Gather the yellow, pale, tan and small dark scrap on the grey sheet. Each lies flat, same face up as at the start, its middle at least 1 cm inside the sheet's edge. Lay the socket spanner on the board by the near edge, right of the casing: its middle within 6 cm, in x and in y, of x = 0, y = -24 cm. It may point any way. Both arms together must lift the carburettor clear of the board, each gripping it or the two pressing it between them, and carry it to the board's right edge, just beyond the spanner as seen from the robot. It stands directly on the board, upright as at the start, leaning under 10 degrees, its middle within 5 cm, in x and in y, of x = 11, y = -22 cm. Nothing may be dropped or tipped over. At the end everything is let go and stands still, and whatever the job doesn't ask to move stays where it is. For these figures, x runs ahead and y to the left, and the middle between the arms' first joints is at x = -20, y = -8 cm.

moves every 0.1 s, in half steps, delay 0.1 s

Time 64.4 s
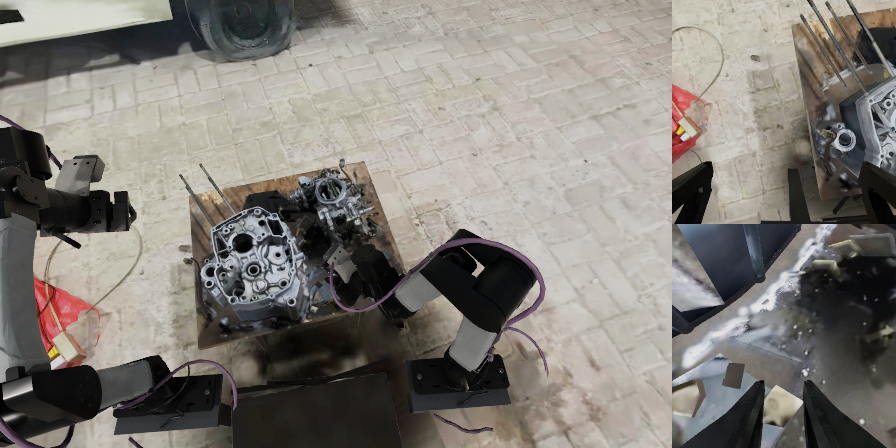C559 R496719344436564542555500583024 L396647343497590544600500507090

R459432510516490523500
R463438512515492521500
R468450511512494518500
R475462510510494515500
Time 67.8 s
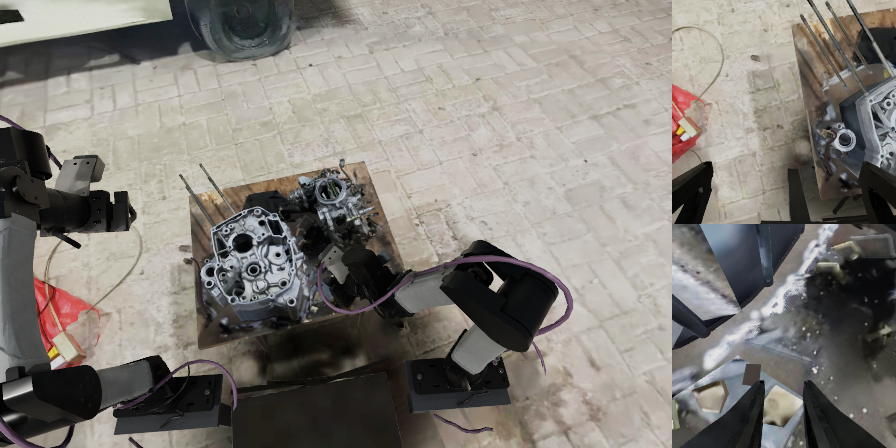C559 R496715342442569543558498582024 L396647343497590544600500507090

R503514495
R502512496
R502512496
R502512496
R502510496
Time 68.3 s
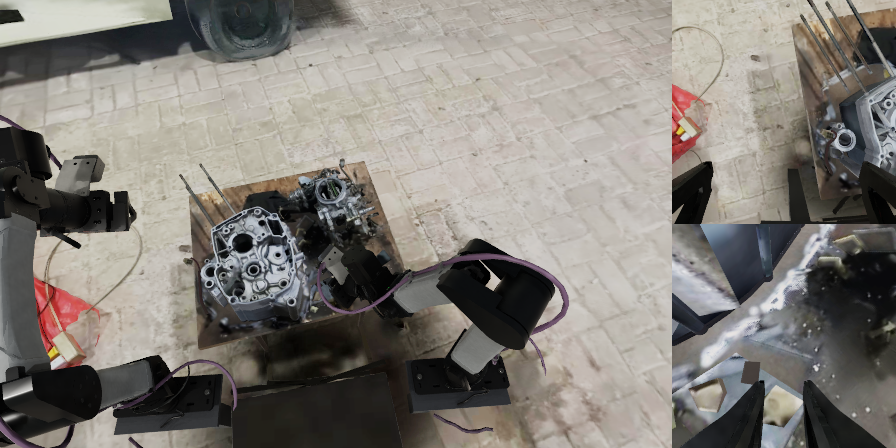C559 R496716342442570543558498581024 L396647343497590544600500507090

R502508496
R500504497
R500504497
hold
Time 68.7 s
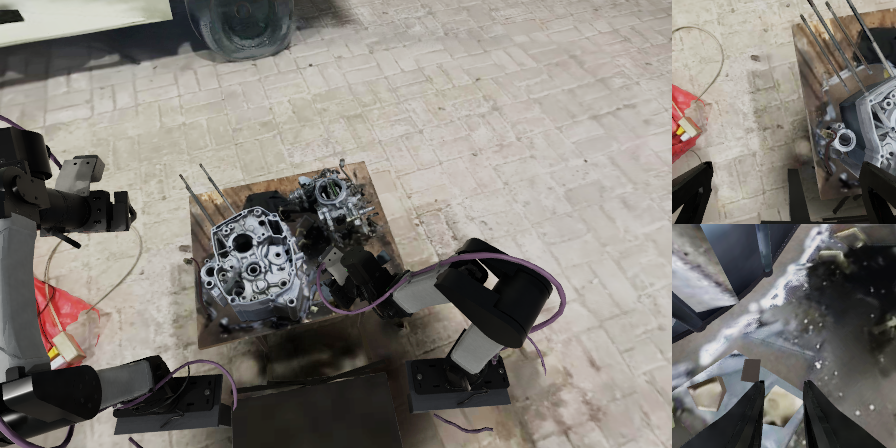C559 R496717341443570542559499581024 L396647343497590544600500507090

hold
hold
hold
R500500500501500502514
R500500500500500500508
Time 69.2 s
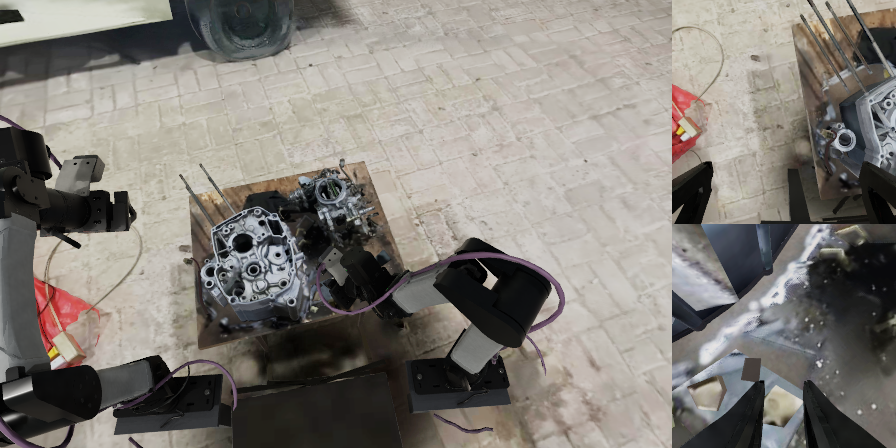C559 R496717341443570542559499581026 L396647343497590544600500507090

hold
R503502497
hold
R503502497
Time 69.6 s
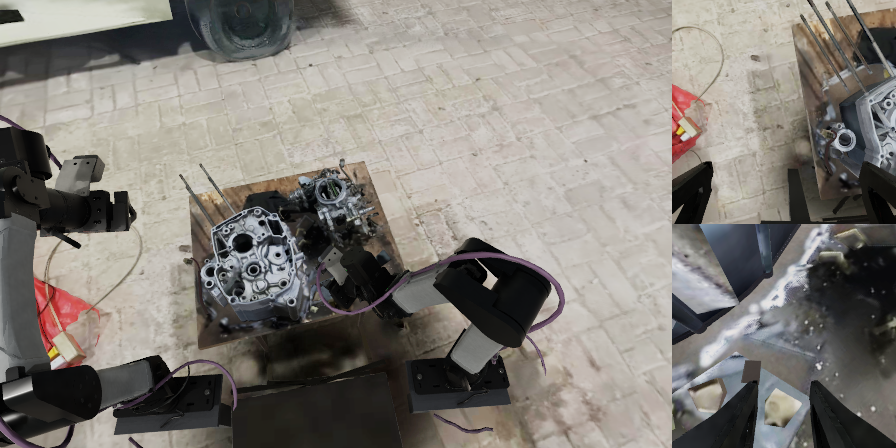C559 R496717341442570542559499581032 L396647343497590544600500507090

hold
R502490499499506498500
R502476499497510497500
R491476495499510498500
R479472499501506502500
R473480502
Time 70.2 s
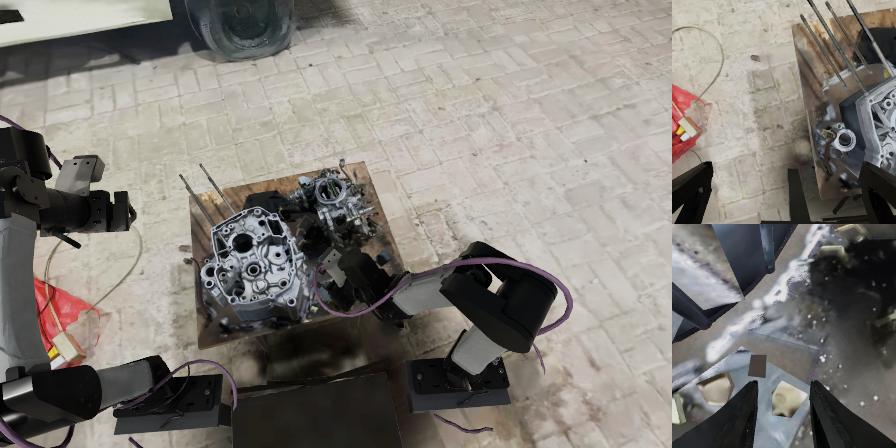C559 R495716340445572543561499580032 L396647343497590544600500507090

R477486503
R480490504
R480494504
R480496501501502502500
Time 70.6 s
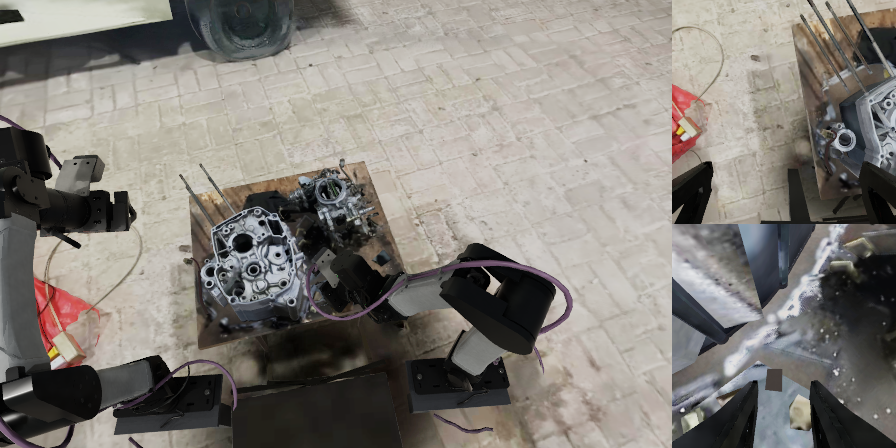C559 R492715339444571543561499579032 L396647343497590544600500507090

R481494502
R485494504
R488490510
R489490512
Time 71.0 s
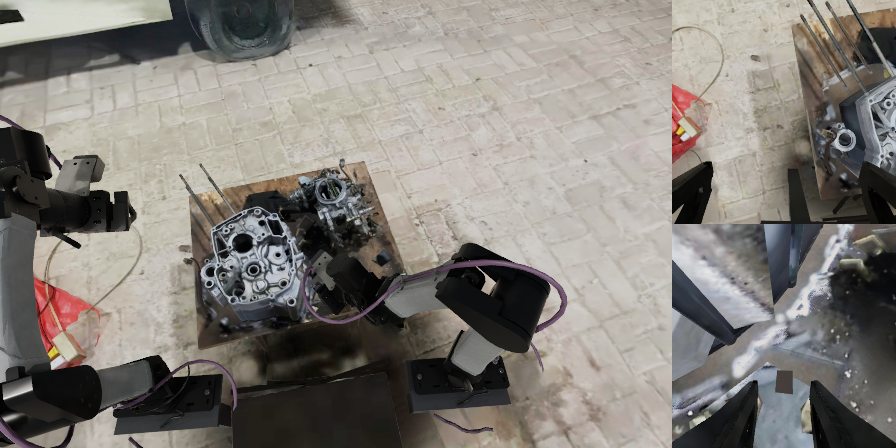C559 R491716338445571543561499579032 L396647343497590544600500507090

R489488512
R489490509
R489490509
R491492508
R495494504
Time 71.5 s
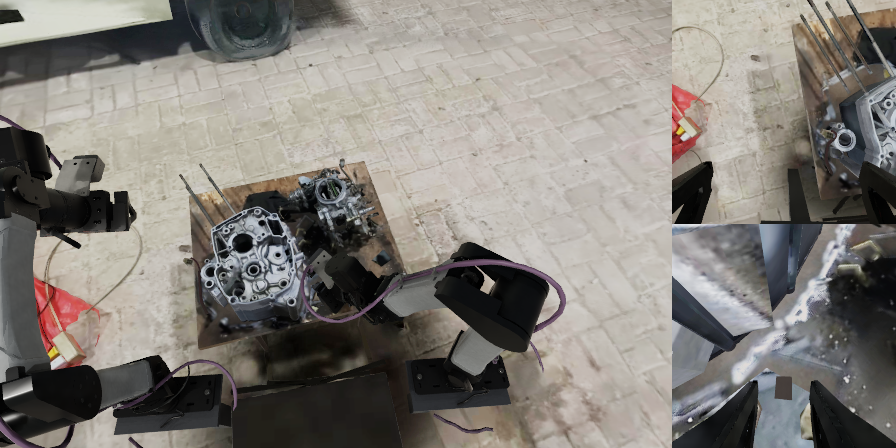C559 R490715338445571544561499579032 L396647343497590544600500507090

R497496503
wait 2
R495504504500502500495
R491510508500504500495
R492516506500504500495
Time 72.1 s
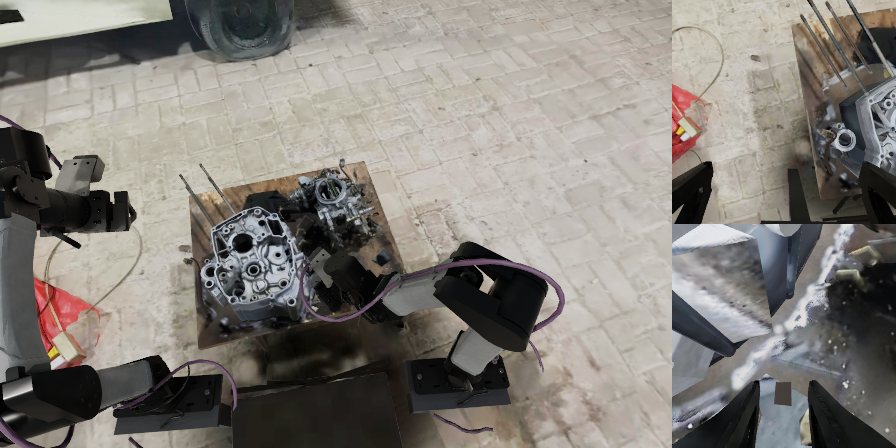C559 R489715339445571544562499578029 L396647343497590544600500507090

R494516502501502502495
R496508501501500502495
R500508500
R503512497500500500500
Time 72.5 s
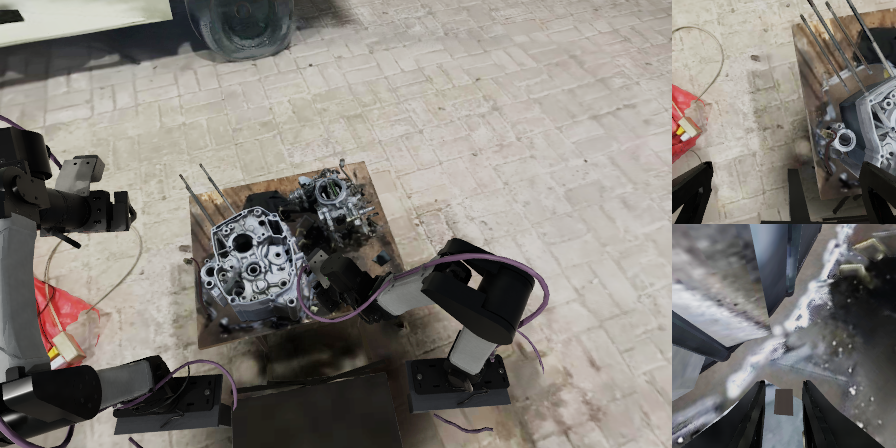C559 R488717340445571545563499578022 L396647343497590544600500507090

R505518496499500498500
R507518496
R509514495
R508510494
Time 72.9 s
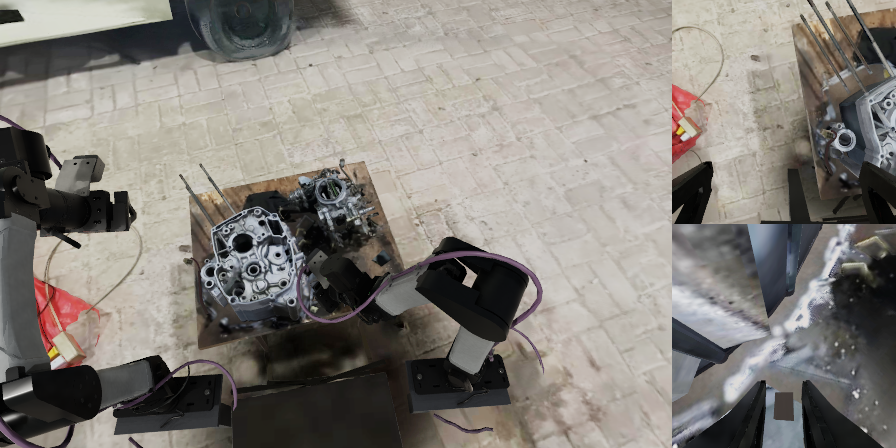C559 R488718340445570545563499578022 L396647343497590544600500507090

R508510494
R511510494
R511510494
R509510492
R508508494
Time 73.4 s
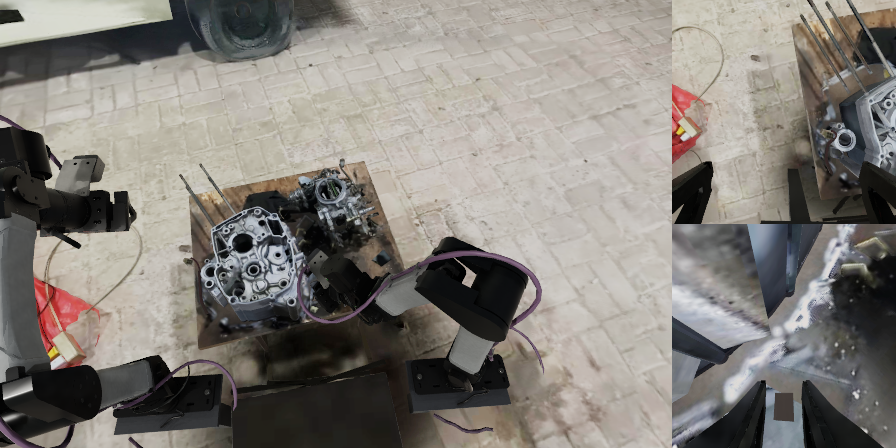C559 R488718340445570545563499578022 L396647343497590544600500507090

R508508494
R506508495
R506508495
R506508495
R506508495
R506508495
R505508496
R505506496
R505506496
R505506496
R505506496
R505506496
R505506496
R505506496
R505506496
R505506496
R503504497
R503504497
R502500493496494495500
R501496489495488494500
R501492494496480493500
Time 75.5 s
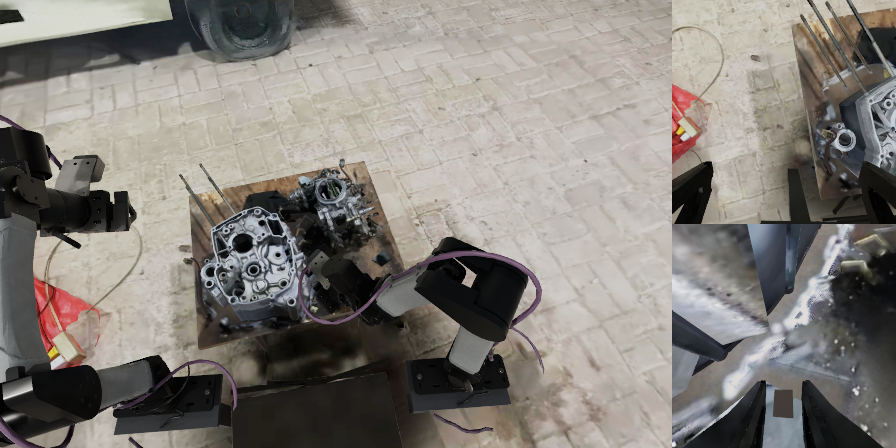C559 R488718340445570545563499578022 L396647343497590544600500507090

R497490500495476494500
R492490506497480497500
R492492512500488503500
R493496511503494503500
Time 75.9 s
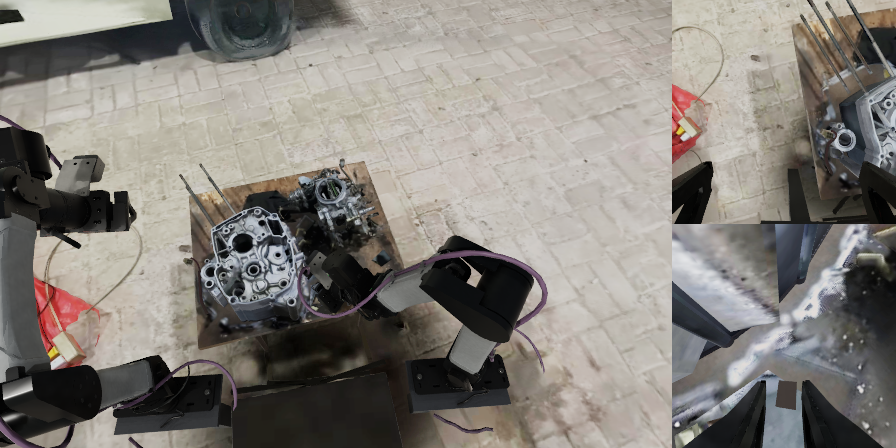C559 R489719338445574538556499583022 L396647343497590544600500507090

R495500509
R495502509
R495502509
R495502509
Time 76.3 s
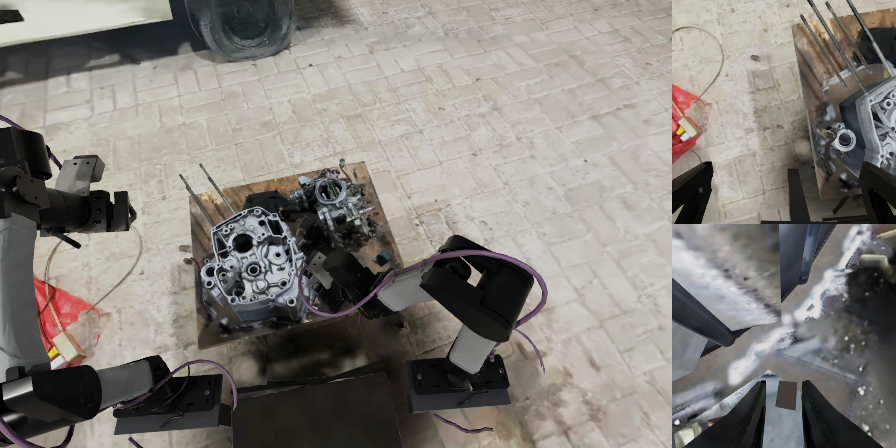C559 R489719338444574537555499584022 L396647343497590544600500507090

R496502508
R495502509
R496502508
R498502510
R496502511
R495502509500498500495
R496502508500500500495
R498502510500500500495
R496500511501500502495
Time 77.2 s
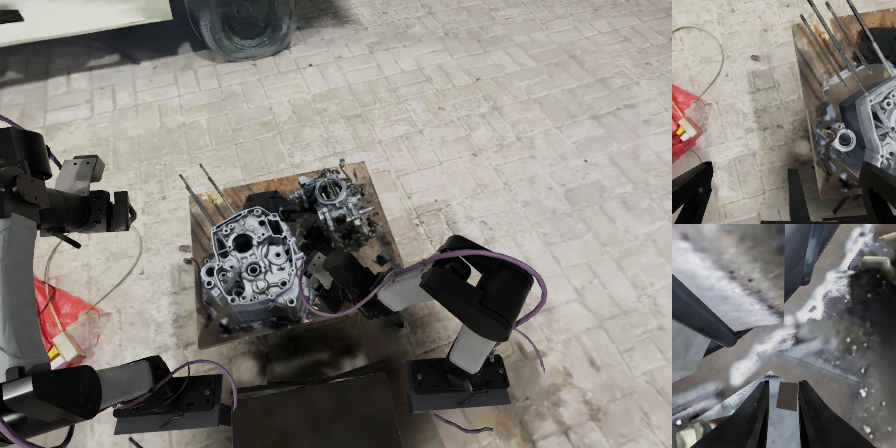C559 R488719338443574537554500584018 L396647343497590544600500507090

R497500513503500500495
R497500513503502500495
R500502513502502499495
R499502511502502499495
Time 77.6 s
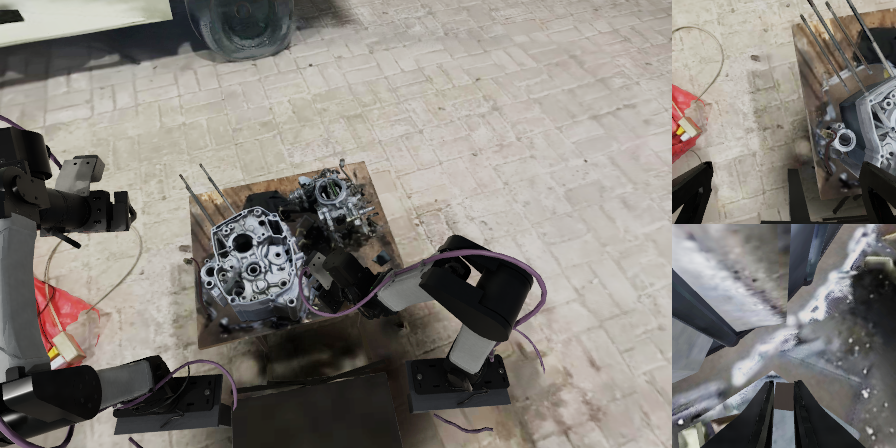C559 R488719338443574536554500584012 L396647343497590544600500507090

R499502511500502500495
R499500511501502502495
R499500511501502502508
R499502511
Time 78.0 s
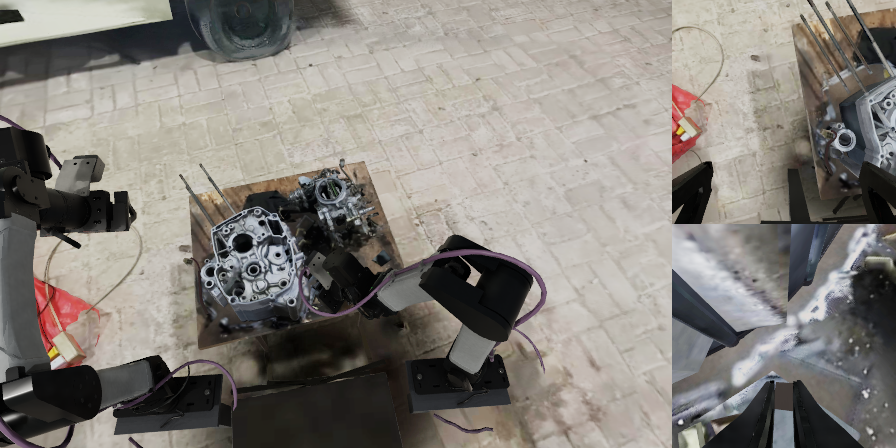C559 R488719338443574536554500584011 L396647343497590544600500507090

R499502511
R499502511
R499502511
R499502511
R499502511
R499502511
R499502511
R502490509500502497500
R505478506
R509460505
R514446504503502503500
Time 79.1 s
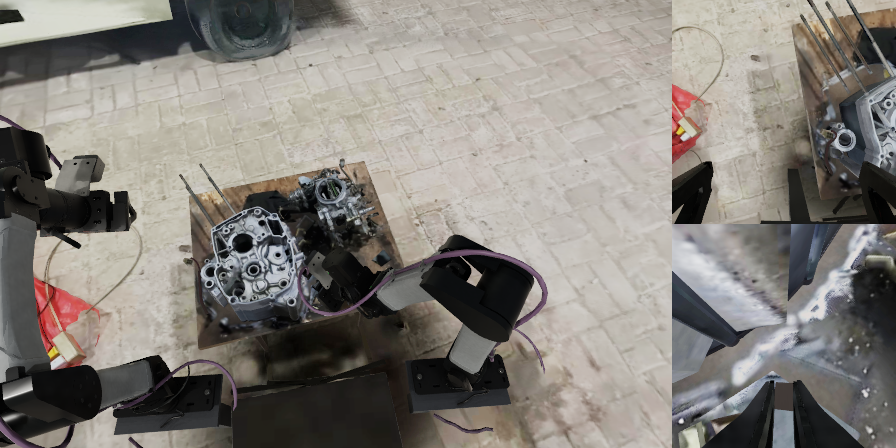C559 R489719338444575535554500584012 L396647343497590544600500507090

R506448511505502506500
R491450518509500511500
R481456524511500514500
R475454526513500515500
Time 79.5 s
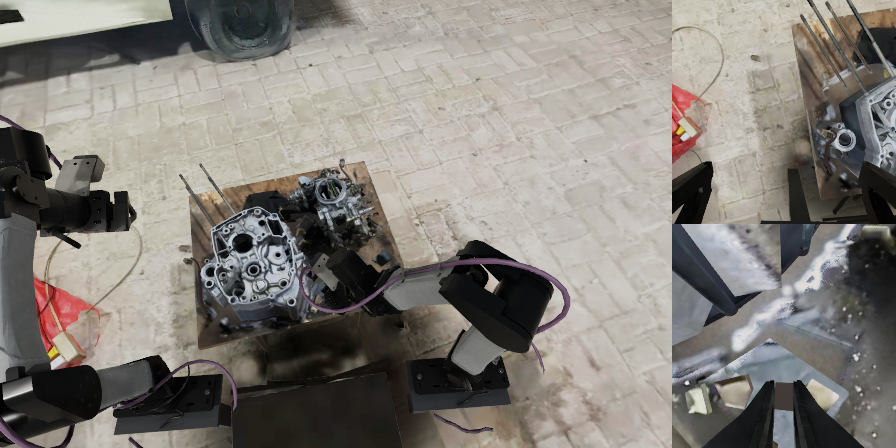C559 R494718335450580532554500584012 L396647343497590544600500507090

R472450528515502519500
R470450530515502519500
R470450530514502520500
R472458526512500518500
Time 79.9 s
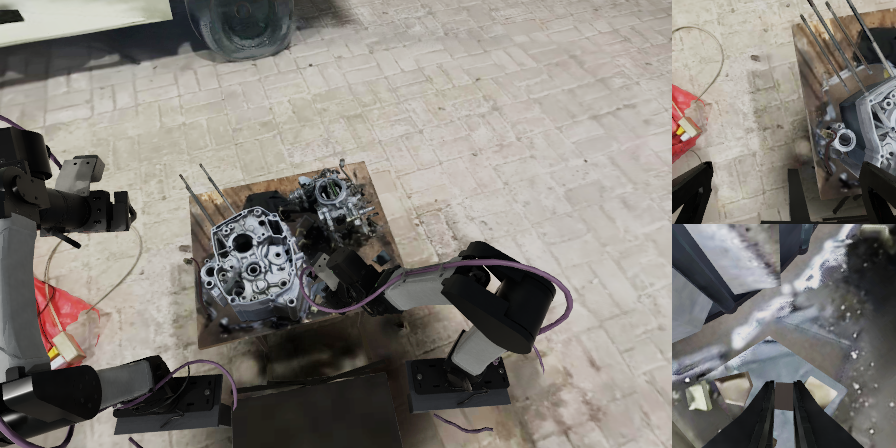C559 R494717336449579533554500584012 L396647343497590544600500507090

R477468519510500512500
R482480512506500508500
R489488506504500505500
R496494501
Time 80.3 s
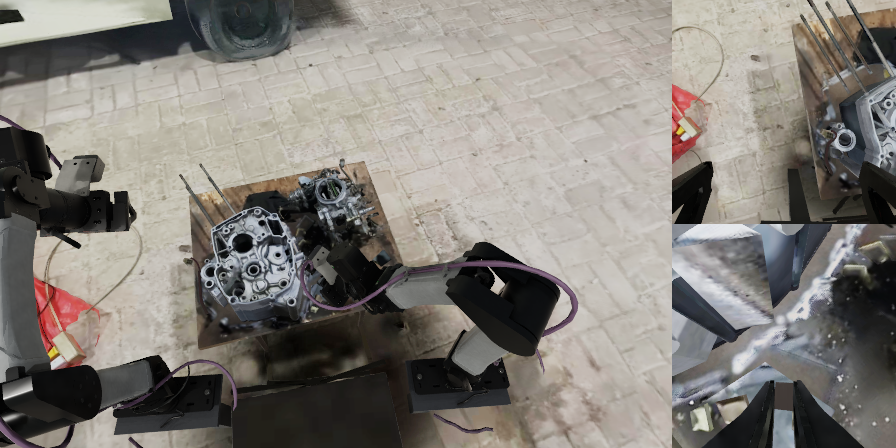C559 R491713339444574537555499584012 L396647343497590544600500507090

hold
hold
R502504499
R502504499
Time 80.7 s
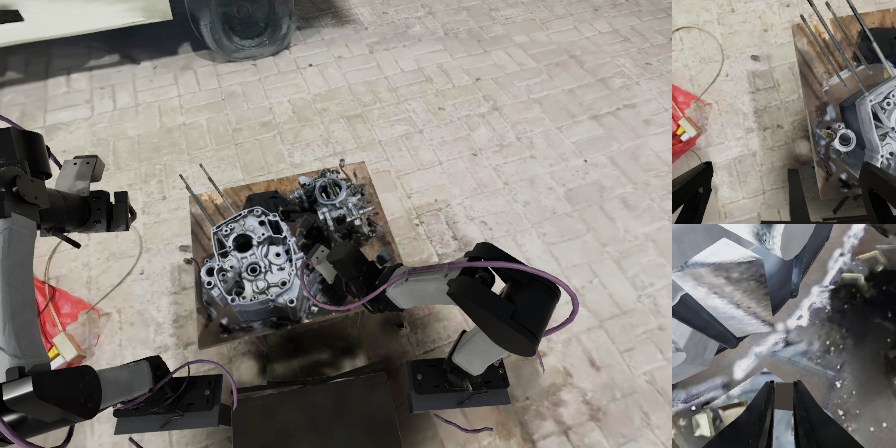C559 R490712339444573538555499584012 L396647343497590544600500507090

R502504499
R502504499
R502504499
R502504499
R502504499
R502504499
R502504499
R502504499
R502504499
R497508497501500502500
R493512495503500503500
R495518494
R500528490
R504528489
R505526491499500498500
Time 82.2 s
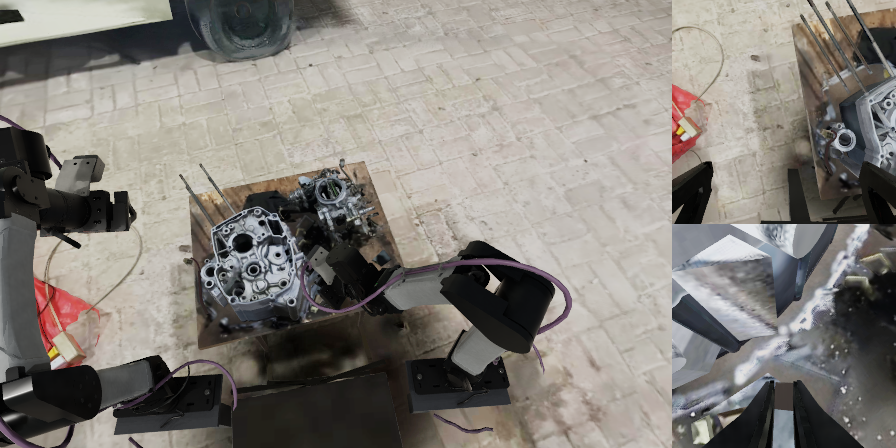C559 R489713339442572538554499584012 L396647343497590544600500507090

R505524491
R508526491497500497500
R510528490
R510524490
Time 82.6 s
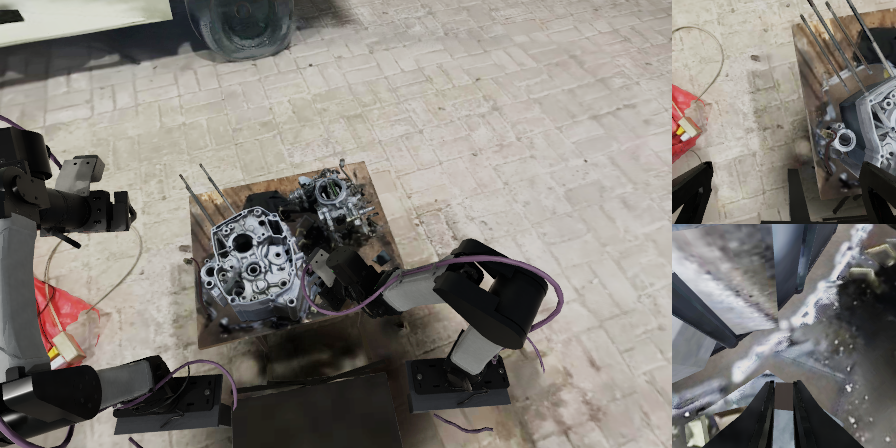C559 R490716339443573538554499584012 L396647343497590544600500507090

R508518491
R506514492
R506514492
R506514492
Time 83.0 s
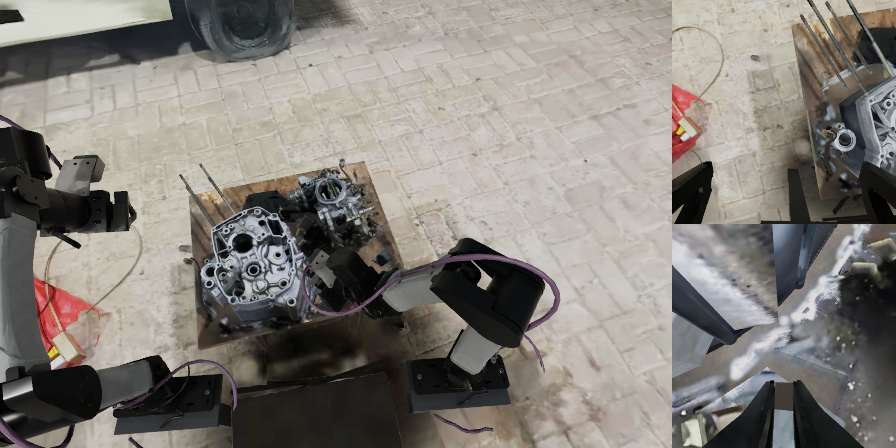C559 R490716338443573538554499584012 L396647343497590544600500507090

R506514492
R506512492
R503506495
hold
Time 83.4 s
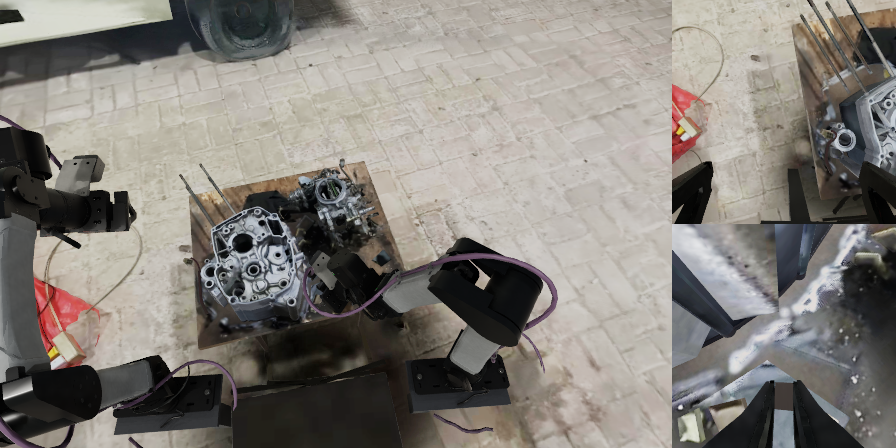C559 R491718338443574537554499584012 L396647343497590544600500507090

hold
hold
hold
hold
R500502500499500498514
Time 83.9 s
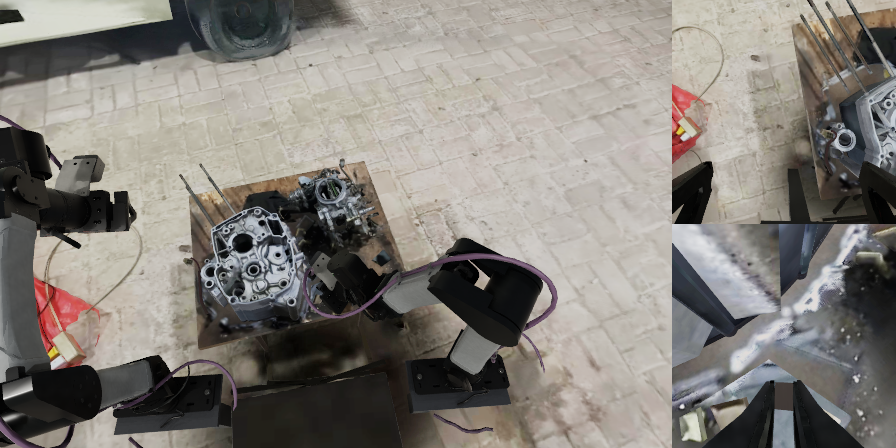C559 R491718337443573537554499584012 L396647343497590544600500507090

R500502500499500498509
hold
hold
hold
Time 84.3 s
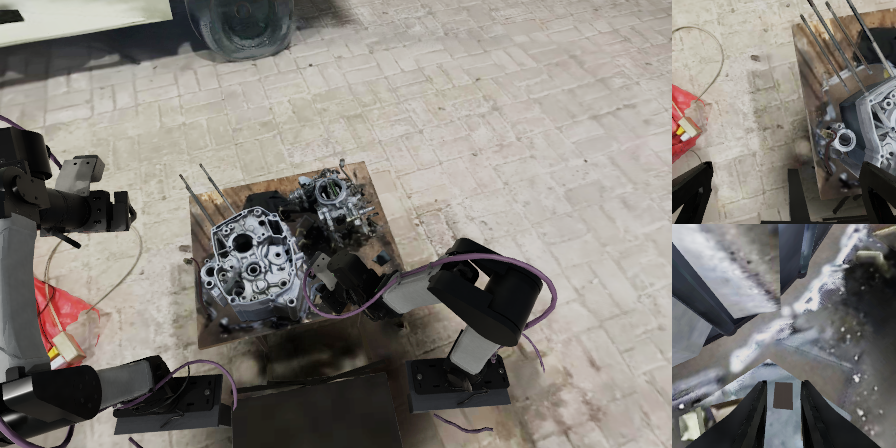C559 R491718337443573537554499584021 L396647343497590544600500507090

hold
hold
R501490494499496498500
R502480490497492497500
R509474485497484497500
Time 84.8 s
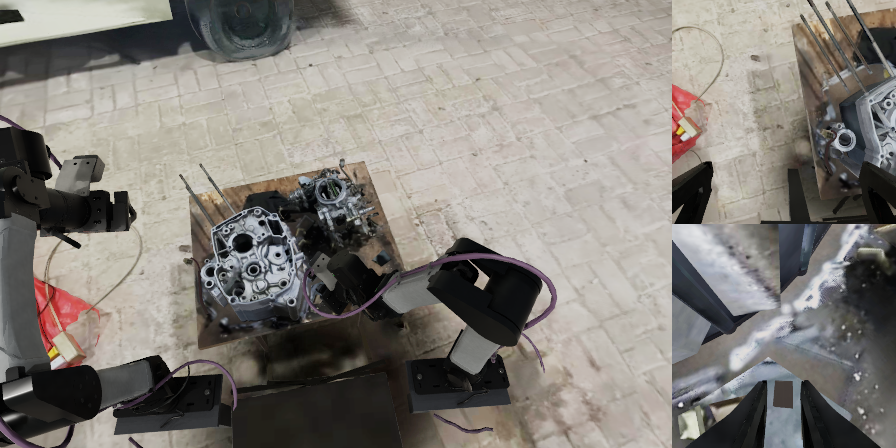C559 R491718337444574537554499584021 L396647343497590544600500507090

R514468483500476500500
R514472486501478502500
R515484487501484502500
R520496484500488500500
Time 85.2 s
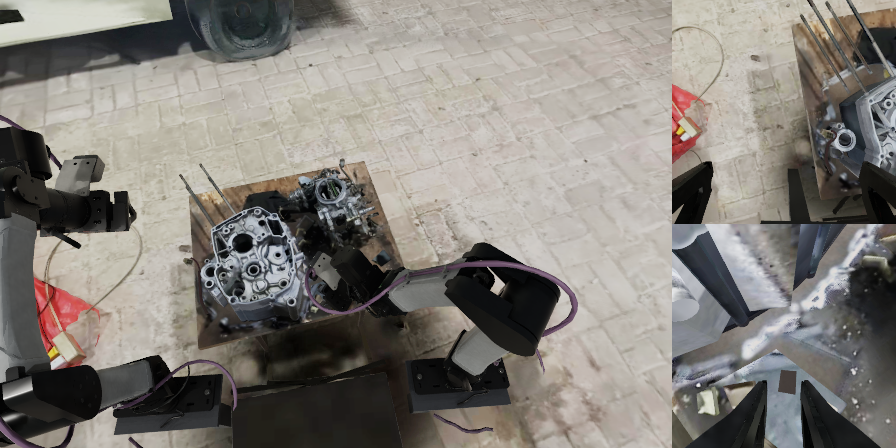C559 R492715335442575533548499588021 L396647343497590544600500507090

R520500486500490500500
R514496491500492500500
R506490498500494503500
R503488497501496504500
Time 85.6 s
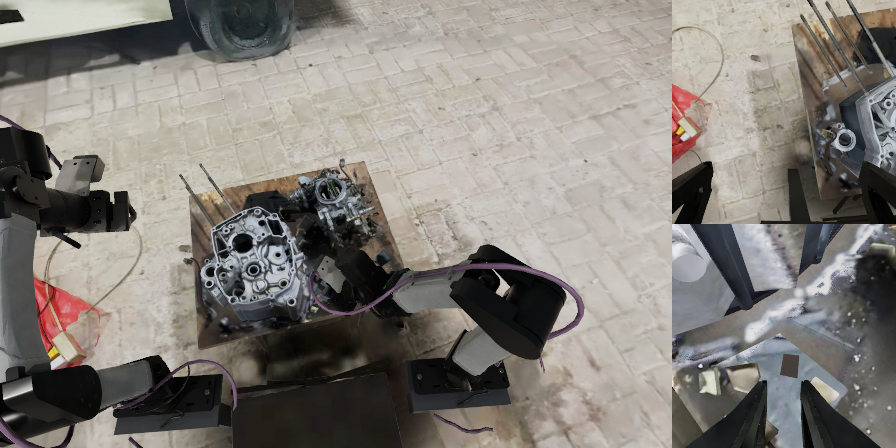C559 R495716334443576530545499589021 L396647343497590544600500507090

R502488499501496504500
R502488499502496506500
R502492499
R503496497
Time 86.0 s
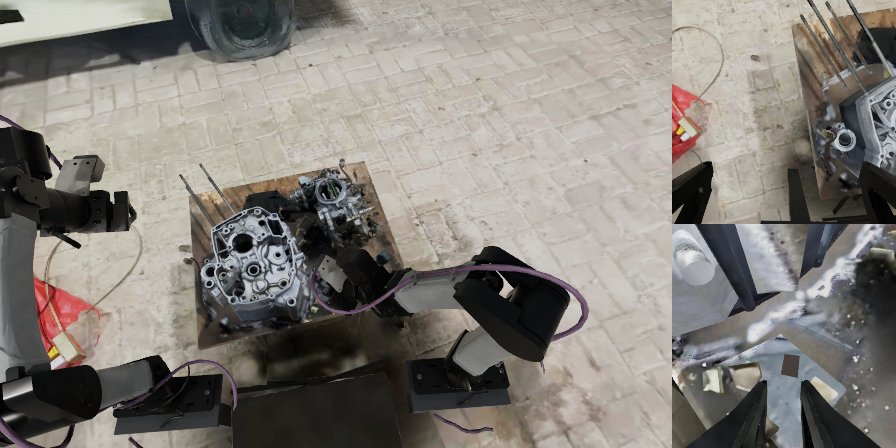C559 R495715334441576530544499590021 L396647343497590544600500507090

hold
R498496501
R497498503
hold
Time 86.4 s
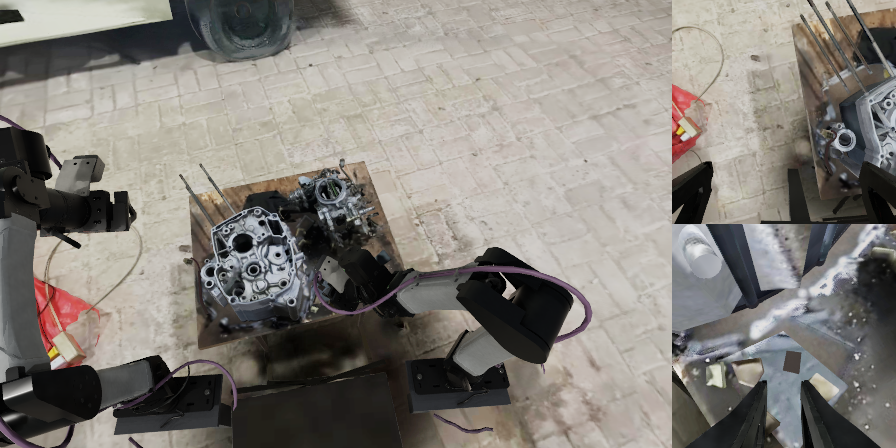C559 R495715333441575529543500590021 L396647343497590544600500507090

hold
hold
hold
hold
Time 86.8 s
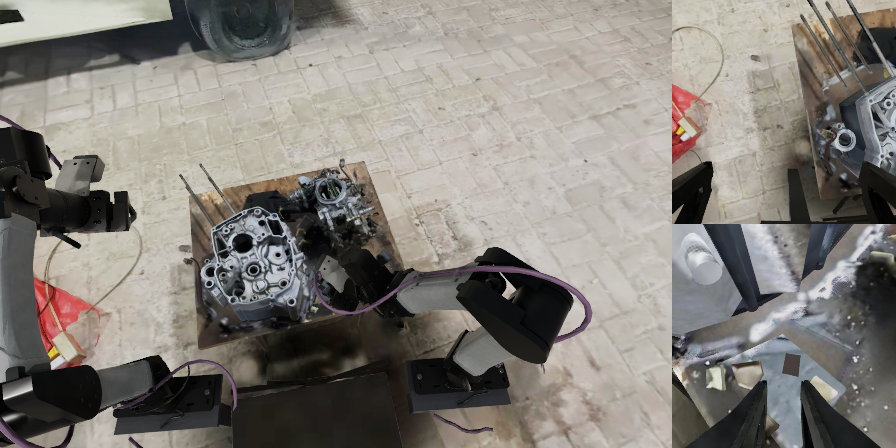C559 R495714333440575529543499590021 L396647343497590544600500507090

hold
R502502499499502498495
R502502499499502498495
R502502499500500497495
R503502500500502497495
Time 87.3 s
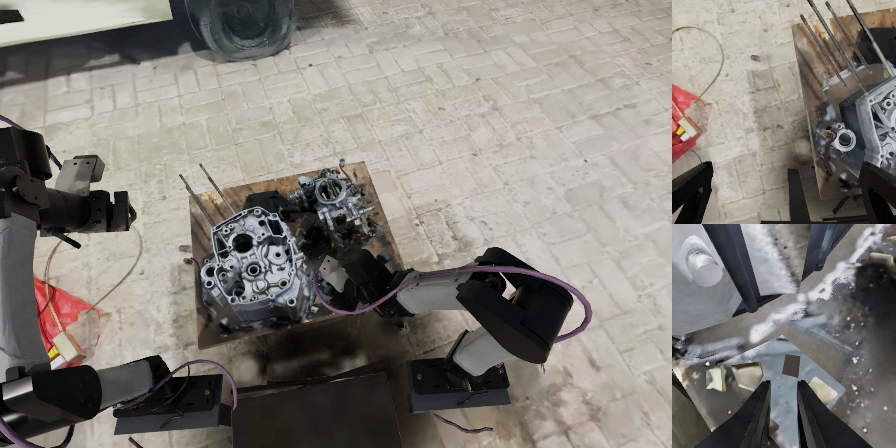C559 R495714334440574529543499590016 L396647343497590544600500507090

R503502500500502497495
R503502500499502498495
R503502500499502498495
hold
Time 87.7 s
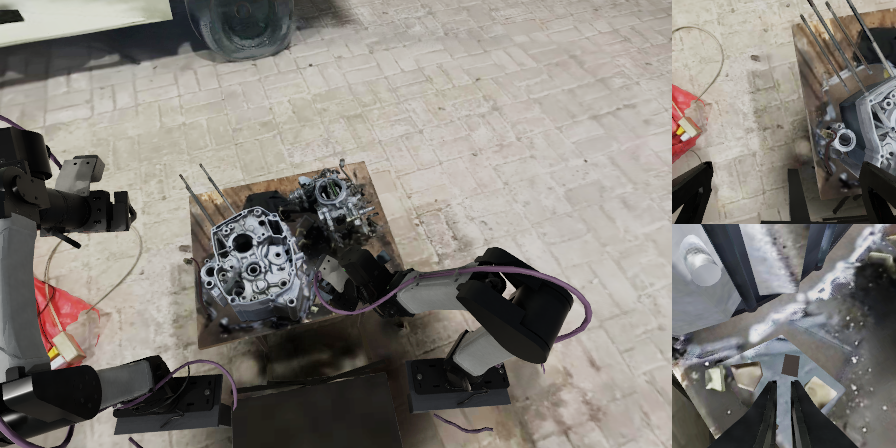C559 R495714334440574530544499590007 L396647343497590544600500507090

hold
hold
hold
hold
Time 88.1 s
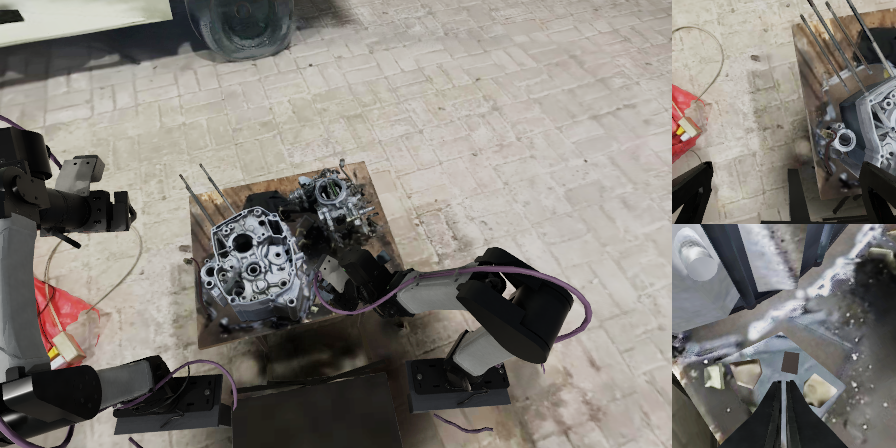C559 R495715333441575529544500590003 L396647343497590544600500507090

R493502501503486503500
R486504501504470505500
R486510501504474505500
R485512504504482505500
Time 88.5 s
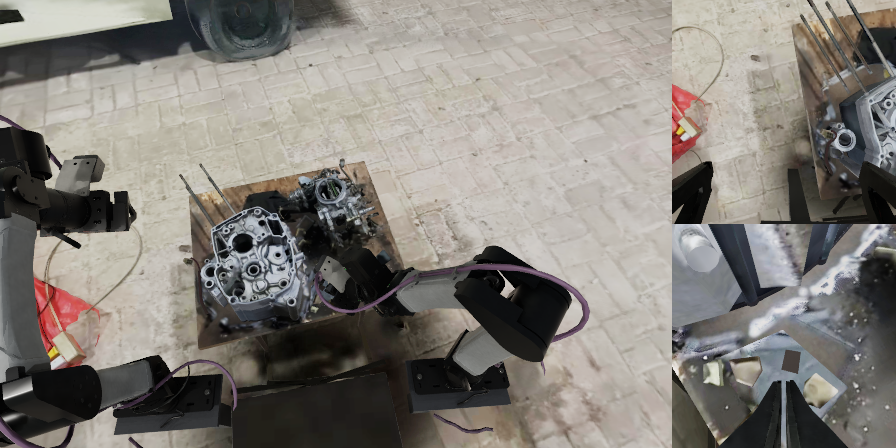C559 R496717334440576526539499592003 L396647343497590544600500507090

R483504504505488506500
R484502503504490505500
R490506500503492503500
R492510499500494503500
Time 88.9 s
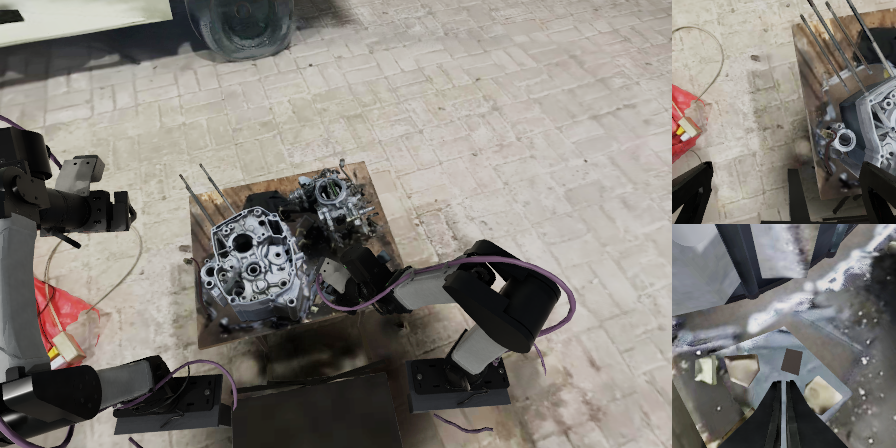C559 R495718334440576525536499593003 L396647343497590544600500507090

R492508499500494503500
R492504499501494504500
R494504499
R496504498
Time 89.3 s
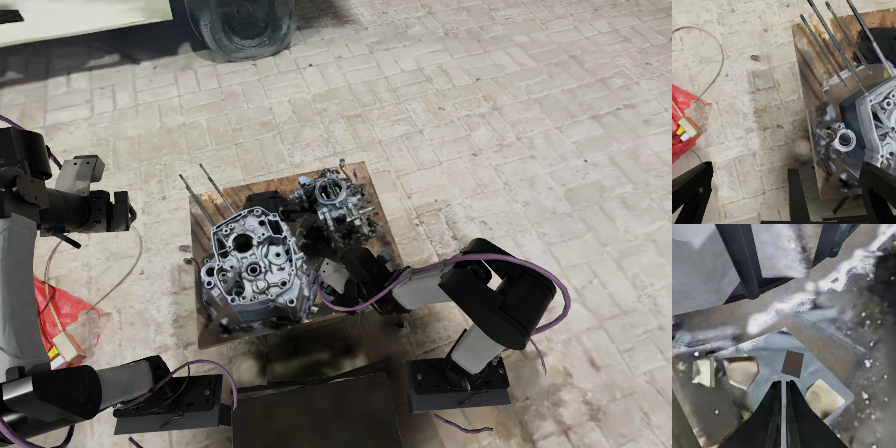C559 R495719334439575524536499593003 L396647343497590544600500507090

R496504498
R497504497
R497504497
R499504496
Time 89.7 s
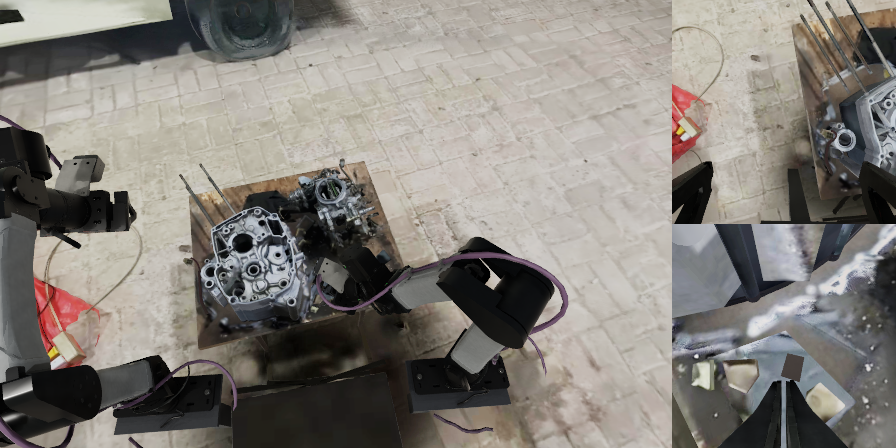C559 R494719334438575524535499594003 L396647343497590544600500507090

R502504496
R502504496
R503504497
R503504497
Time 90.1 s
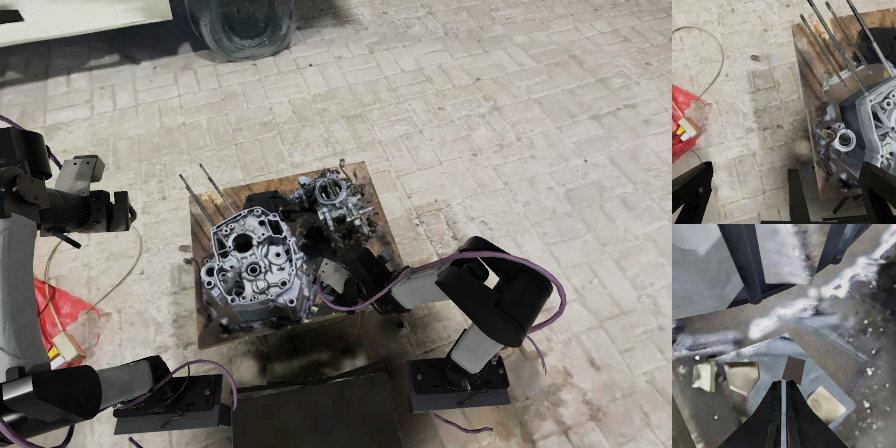C559 R494719334437574524534499594003 L396647343497590544600500507090

R503504497
R503504497
R503504497
R503504497
R503504497
R503504497
R503504497
R503504497
R503504497
R503504497
R503504497
R503504497
R503502497
R503502497
R500504497499494498500
R497504497499486498500
R496504501499482498500
R495502504499480496500
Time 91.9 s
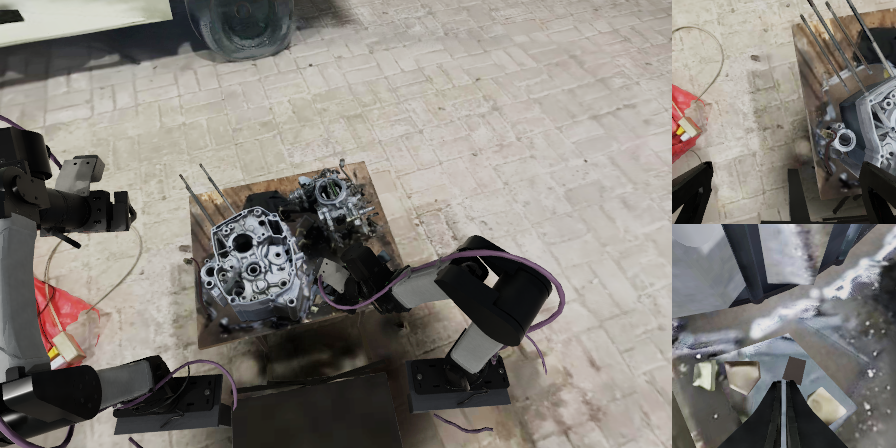C559 R494719334436574521531499595003 L396647343497590544600500507090

R494504508499480496500
R493504511502480496500
R494504515502482496500
R494504518503484495500
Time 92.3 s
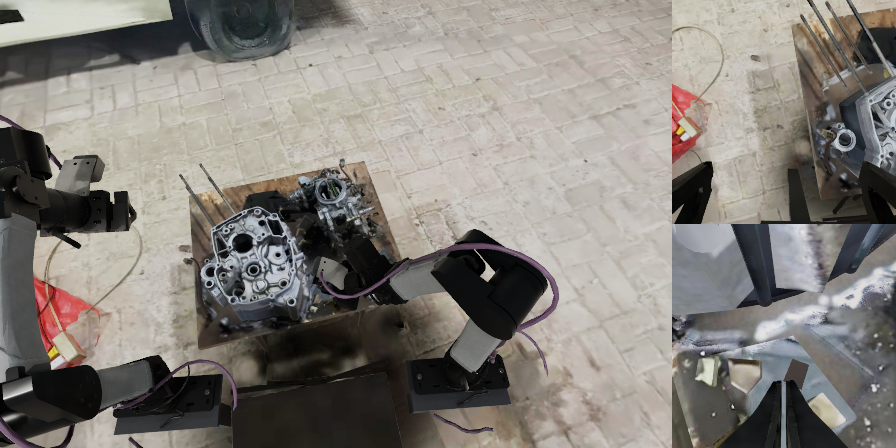C559 R493719334434574513521502598003 L396647343497590544600500507090

R494502521503486495500
R496502524505490496500
R499502521506494495500
R501502520506498495500
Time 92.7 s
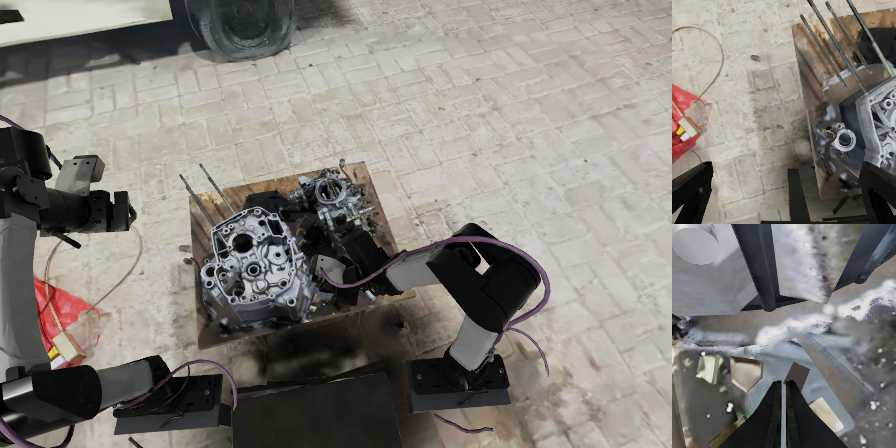C559 R492719335432573507513503599003 L396647343497590544600500507090

R501502520508502494500
R501502520506504495500
R501502520506504495500
R501502520506504495500
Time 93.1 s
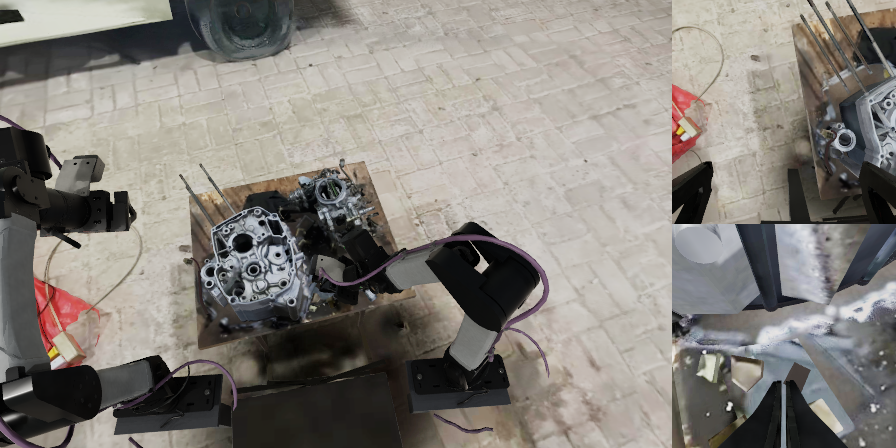C559 R492719335432573505511503599003 L396647343497590544600500507090

R501502520506504495500
R501502520506504495500
R502502524506502495500
R502502527506502495500
R501502530506502495500
R501502533509502495500
R502500537509504495500
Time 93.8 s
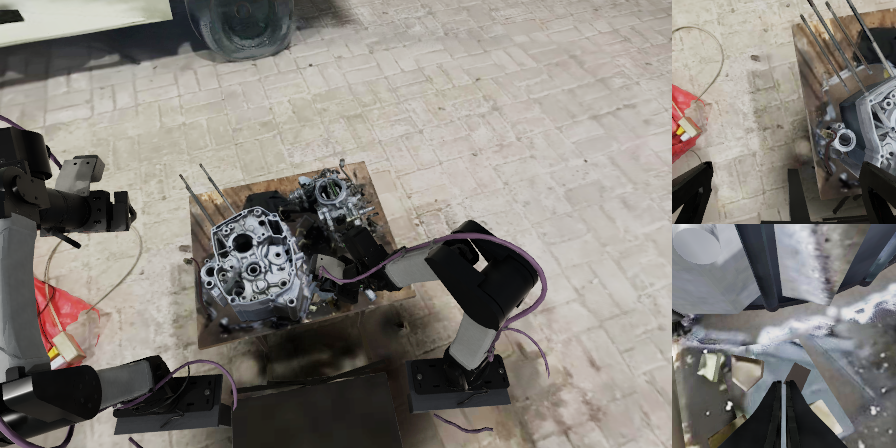C559 R492719335432573503509504599003 L396647343497590544600500507090

R502500540511506494500
R503500539511506494500
R504500536511508494500
R504500533511508494500
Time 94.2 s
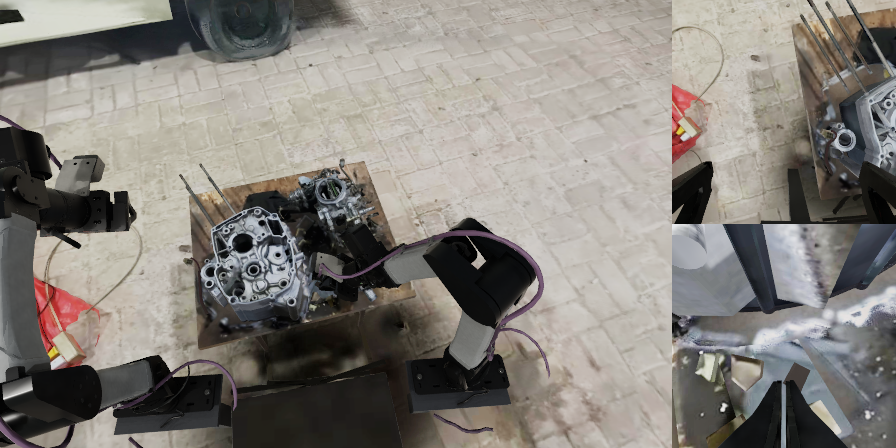C559 R491719336432573502508505600003 L396647343497590544600500507090

R504500533511508494500
R504500533511508494500
R505502532511508494500
R504500530511508494500
R505502522509506495500
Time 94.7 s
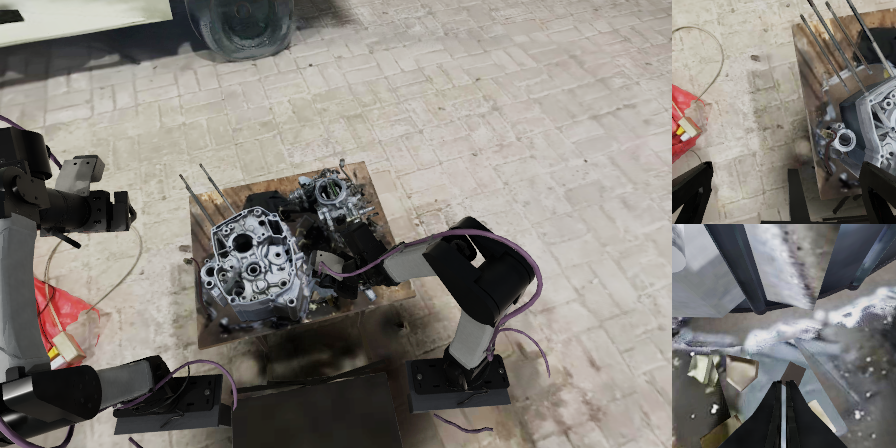C559 R491719338432574504509503599002 L396647343497590544600500507090

R503502513505504496500
R502502506
hold
hold
